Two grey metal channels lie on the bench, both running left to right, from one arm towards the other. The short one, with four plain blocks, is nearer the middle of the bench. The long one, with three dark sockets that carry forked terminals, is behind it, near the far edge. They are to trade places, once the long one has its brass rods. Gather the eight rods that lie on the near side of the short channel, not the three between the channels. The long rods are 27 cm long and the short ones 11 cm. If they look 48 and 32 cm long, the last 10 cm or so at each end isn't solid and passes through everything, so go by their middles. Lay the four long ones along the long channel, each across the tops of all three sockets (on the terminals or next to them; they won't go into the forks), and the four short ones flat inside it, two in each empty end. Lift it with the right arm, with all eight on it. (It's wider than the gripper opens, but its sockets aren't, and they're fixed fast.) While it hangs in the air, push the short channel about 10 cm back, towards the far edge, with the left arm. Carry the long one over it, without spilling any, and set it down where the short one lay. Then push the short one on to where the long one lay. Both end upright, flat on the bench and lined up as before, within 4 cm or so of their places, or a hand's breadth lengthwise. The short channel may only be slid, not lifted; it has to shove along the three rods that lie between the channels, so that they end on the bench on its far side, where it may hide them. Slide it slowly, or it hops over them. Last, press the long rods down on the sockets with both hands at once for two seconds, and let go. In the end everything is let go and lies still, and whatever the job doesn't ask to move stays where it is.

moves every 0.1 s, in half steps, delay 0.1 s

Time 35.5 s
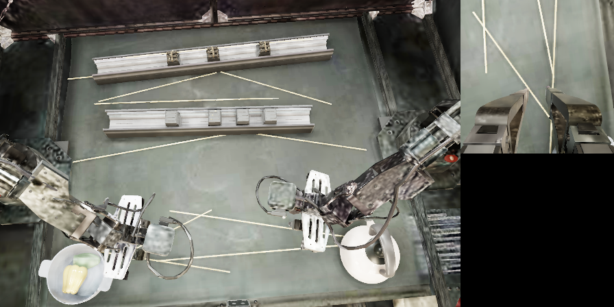C569 R532699289463593503485497401020 L458697272527596495513501599021

R505572495506496497500 L515558474
R505558505506496497500 L511542489
R507548507506496497500 L509532493
R507538509507498495500 L504524497
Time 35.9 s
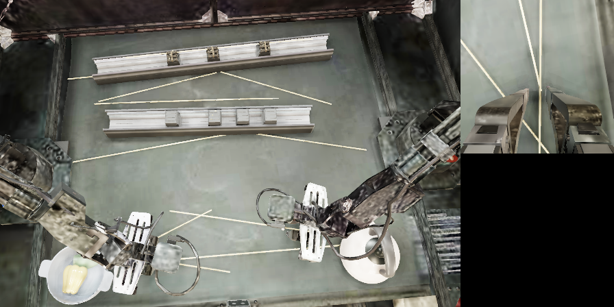C569 R532707286462592503485497401020 L460706267528596495514501599021

R507532507507498495500 L500520500
R507528507507498495500 L498514500
R505524507506498497500 L496512501
R507524507507498495500 L498510500
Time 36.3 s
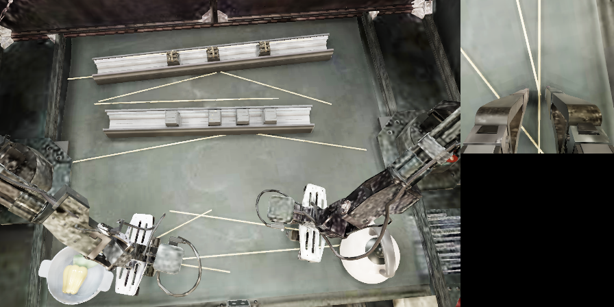C569 R532708287462592504485498401020 L461707267528596495514501599021

R505524507507496495500 L498510500
R507524507507496495500 L496510500
R503516504 L498506500
R502510502 L498506500
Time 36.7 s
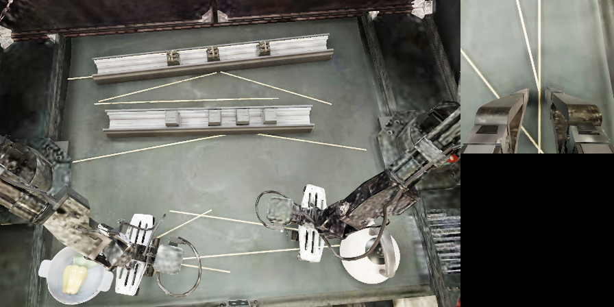C569 R533710287463593505486500401020 L461708267528596495515501599021

R502506502 L498506500
R502504500 L498506500
R502504502 L498506500
L498506500
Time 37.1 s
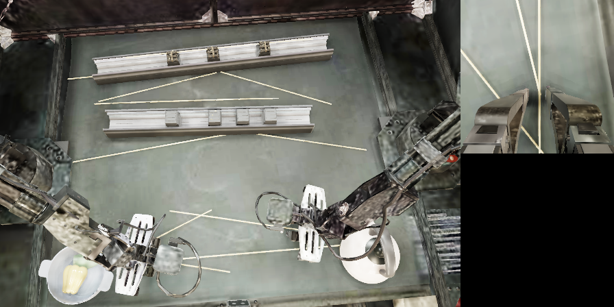C569 R533711287463593505487500401021 L461708267528596495515501599021

R502504502 L498506500
R502504502 L500504500
R502504502 L498506500
R502504502 L498506500
R502504502 L498506500
R502504502 L498506500
R502504500500502498495 L498504500500500500495
R502502500500502500495 L498504500500500500495
R500500498500502500481 L500504500500500500481
R500502498500500500483 L498504500500502502483
